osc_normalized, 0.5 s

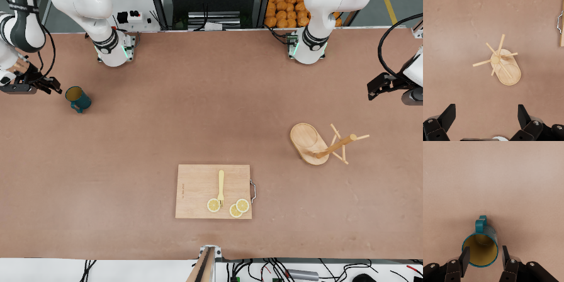R 327 -683 184, -2 7 -100, -5 -100 -7, 50. L 536 516 468, -4 6 -100, -5 -100 -5, 89. Camera 872 46 1050, -34 -3 -94, -1 100 -3

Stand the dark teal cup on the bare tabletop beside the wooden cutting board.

[-0.109, -0.042, -0.153, -0.003, 0.001, 0.000, -0.13, 0.000, 0.000, 0.000, 0.000, 0.000, 0.000, -1.00]
